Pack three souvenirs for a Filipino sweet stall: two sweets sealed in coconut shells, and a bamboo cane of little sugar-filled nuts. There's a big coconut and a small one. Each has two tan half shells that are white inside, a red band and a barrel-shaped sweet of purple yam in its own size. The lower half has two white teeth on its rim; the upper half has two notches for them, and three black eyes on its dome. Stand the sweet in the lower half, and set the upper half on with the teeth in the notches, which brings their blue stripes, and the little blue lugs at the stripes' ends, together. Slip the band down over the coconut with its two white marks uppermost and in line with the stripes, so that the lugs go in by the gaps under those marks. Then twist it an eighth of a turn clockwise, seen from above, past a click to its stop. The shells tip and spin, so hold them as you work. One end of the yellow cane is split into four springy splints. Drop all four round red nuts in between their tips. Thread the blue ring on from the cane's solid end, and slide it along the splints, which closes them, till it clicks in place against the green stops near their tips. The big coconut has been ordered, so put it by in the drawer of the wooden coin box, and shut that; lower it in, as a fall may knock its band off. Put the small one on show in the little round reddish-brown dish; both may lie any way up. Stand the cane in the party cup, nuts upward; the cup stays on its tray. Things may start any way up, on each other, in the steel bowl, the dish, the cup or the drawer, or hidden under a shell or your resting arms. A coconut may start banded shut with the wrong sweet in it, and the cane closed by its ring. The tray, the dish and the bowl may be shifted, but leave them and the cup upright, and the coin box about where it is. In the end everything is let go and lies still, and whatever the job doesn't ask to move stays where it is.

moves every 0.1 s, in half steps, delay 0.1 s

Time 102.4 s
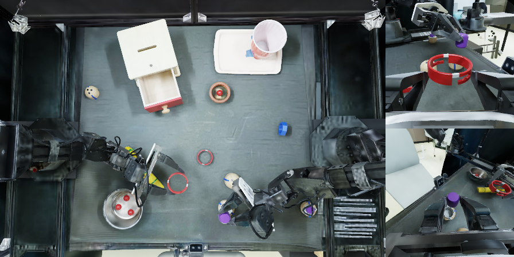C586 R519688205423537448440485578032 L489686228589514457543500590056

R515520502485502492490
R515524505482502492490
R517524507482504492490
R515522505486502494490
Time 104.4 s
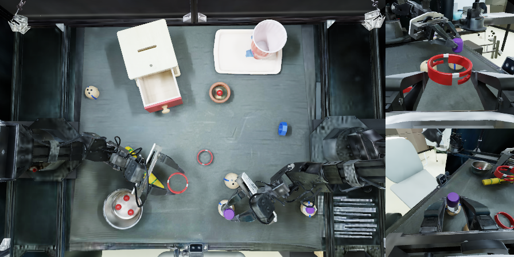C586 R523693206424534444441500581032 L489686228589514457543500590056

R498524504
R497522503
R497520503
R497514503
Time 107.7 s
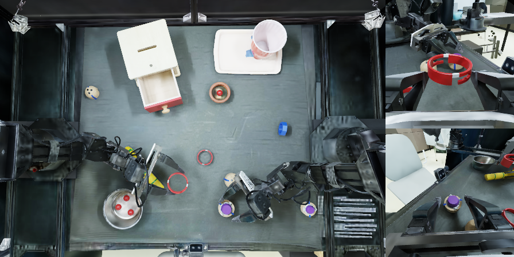C586 R523698207424533444441499581062 L489686228589514457543500590056

R523470523499500474500
R520482528506502465500
R518492529514502461500
R510494529523506466500
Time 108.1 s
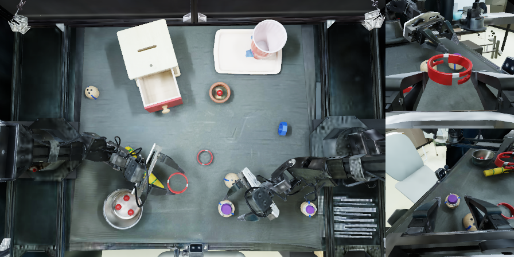C586 R527695211431548445443512582062 L489686228589514457543500590056

R502490533533510474500
R501492531536516484500
R499490525539516492500
R500496521537516496500
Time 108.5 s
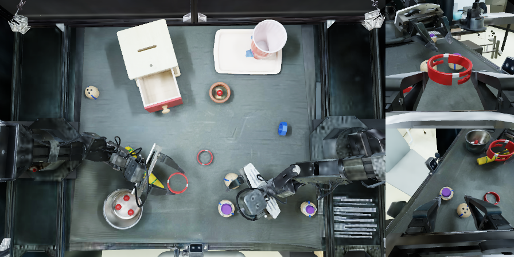C586 R527693217434566464453502588062 L489686228589514457543500590056

R500498521534516499500
R502506523531516496500
R503510524529514493500
R506518524525510483500
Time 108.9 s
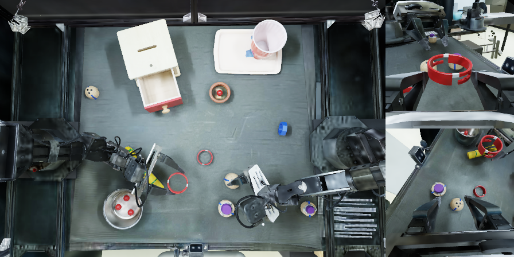C586 R528694222434573484461485591062 L489686228589514457543500590056

R507524526519512473500
R505520512507510478500
R504520510498510477500
R502518511497508476500
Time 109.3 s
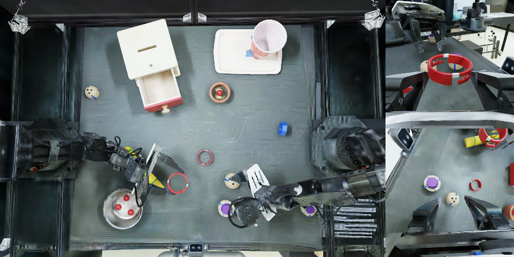C586 R529697225444582493461482590062 L489686228589514457543500590056

R501518516494510476500
R499514511495508483500
R500512508492506485500
R500512508490504482500
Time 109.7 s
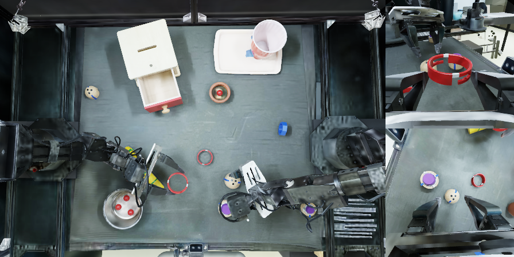C586 R530700227454588492462488592062 L489686228589514457543500590056

R501512510487506479500
R499512511487508479500
R501510507491506487500
R497504503495504494500
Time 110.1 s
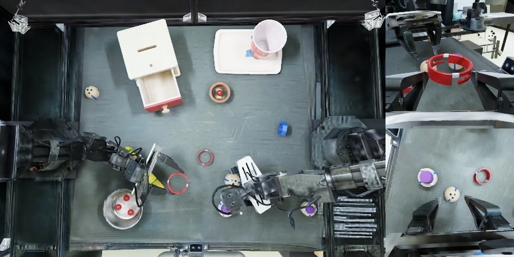C586 R531702229463592488464498593062 L489686228589514457543500590056

hold
hold
hold
hold
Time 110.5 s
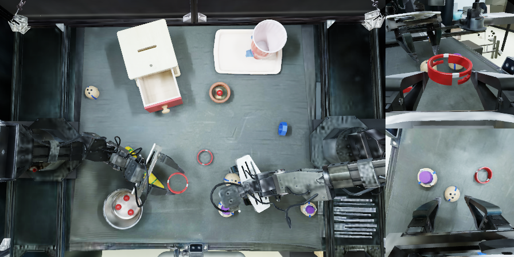C586 R531702229464592487465500594062 L489686228589514457543500590056

hold
hold
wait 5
R499516499
R496526498
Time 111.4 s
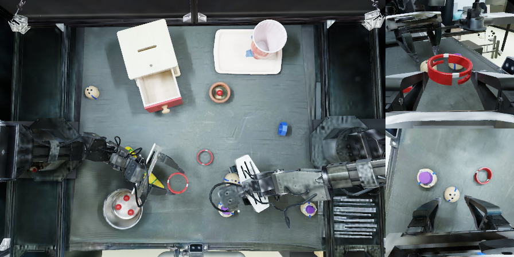C586 R530702229464592487465500594062 L489686228589514457543500590056

R496530498
R501522499
R504522499
R507522499
